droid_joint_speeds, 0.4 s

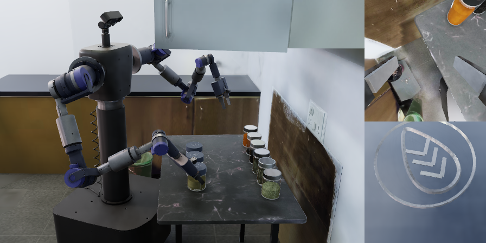R joints 113 -65 -91 -96 46 84 -25, 532 -246 50, 39 46 -80, 76 -64 0, 88. L joints 58 54 -76 -119 -39 114 -39, 493 477 185, 38 -4 -92, -9 -100 0, 89. Camera 989 -1673 873, -33 88 -34, 94 35 0

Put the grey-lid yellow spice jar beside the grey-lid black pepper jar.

[0.00, 0.00, 0.01, 0.00, 0.01, 0.00, -0.01, 0.00, 0.00, 0.00, 0.00, 0.00, 0.00, 0.00, 0.00, 0.00]
